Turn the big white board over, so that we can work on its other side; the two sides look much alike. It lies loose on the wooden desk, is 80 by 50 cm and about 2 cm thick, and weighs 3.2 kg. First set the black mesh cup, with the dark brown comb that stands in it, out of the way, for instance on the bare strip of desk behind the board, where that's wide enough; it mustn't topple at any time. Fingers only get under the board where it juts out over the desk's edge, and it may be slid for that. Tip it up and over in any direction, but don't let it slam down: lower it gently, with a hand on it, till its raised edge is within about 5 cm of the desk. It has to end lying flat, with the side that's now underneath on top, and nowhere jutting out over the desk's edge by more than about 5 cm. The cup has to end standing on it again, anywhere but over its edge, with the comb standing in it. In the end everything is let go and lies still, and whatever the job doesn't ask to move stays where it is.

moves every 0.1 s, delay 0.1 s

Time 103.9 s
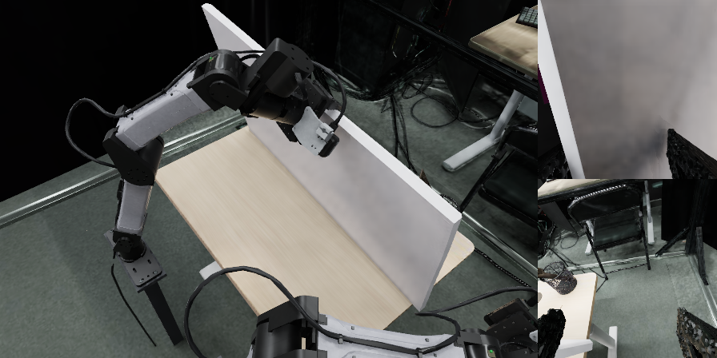C549 R611666312567542561558523421080 L532633399575555536450584477058

L486490492501500499460
L484491491501500500460
L483492490501500501460
L481493490501500501460
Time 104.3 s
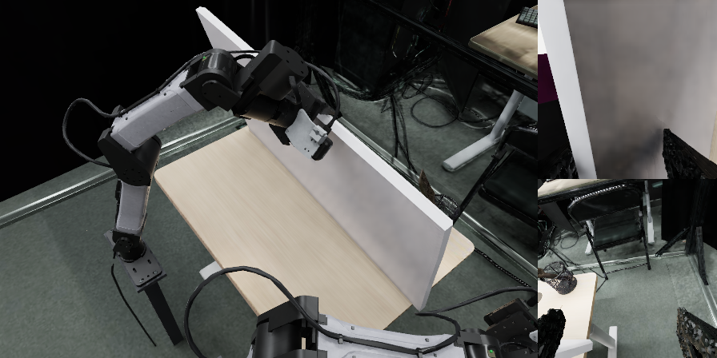C549 R611666312567542561558523421080 L528633396574558535448582475052

L479494490501500502460
L477495490501500502460
L476496489502500503460
L475497490502500504460
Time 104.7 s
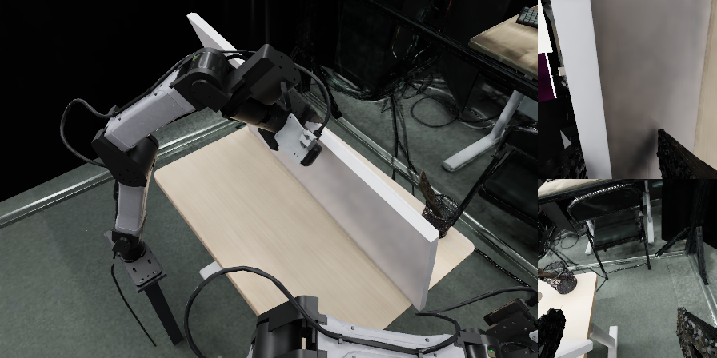C549 R611666312567542561557523421080 L522635392570563533444578471045

L475498490502500504460
L475500490502501505460
L476503491501501506462
L476505492501501506463
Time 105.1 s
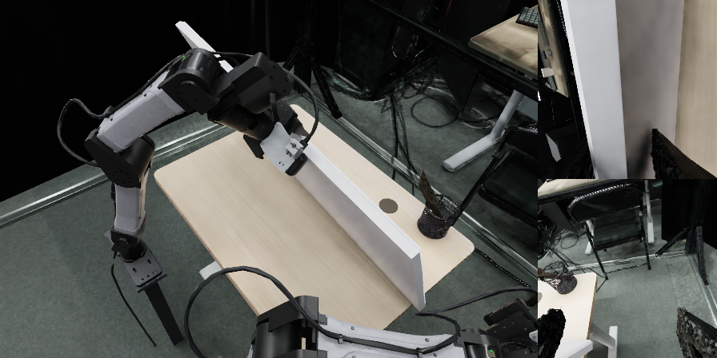C549 R611666312567542561557523421080 L515638388565570530438572468037

L477507492502501506465
L478508491503501505467
L480509492504500504469
L483508495505500502472
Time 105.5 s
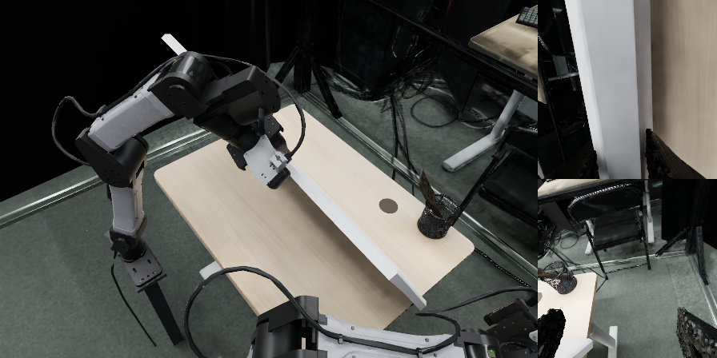C549 R611666312567542561557523421080 L507644381557579523430562464028

L485504500506499500474
L485500504508499497476
L482503503508500498476
L479507501509500497476
